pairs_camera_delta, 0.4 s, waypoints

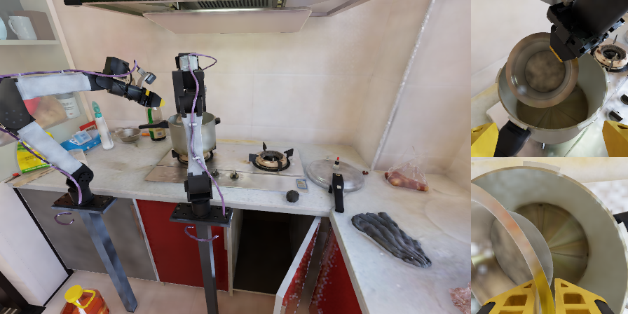R -183 -227 1000, 3 60 80, 98 13 -14, 8. L -331 -243 901, 71 11 69, 62 37 -69, 78. Camera 542, 0 -88 -48

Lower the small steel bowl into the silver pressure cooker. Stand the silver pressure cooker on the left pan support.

R: position x=+4 y=+71 z=+53 rotation rx=-5.6 ry=+2.3 rz=-1.1 grip=-8 | L: position x=+3 y=+2 z=-1 rotation rx=-0.3 ry=+1.4 rz=+0.5 grip=+1
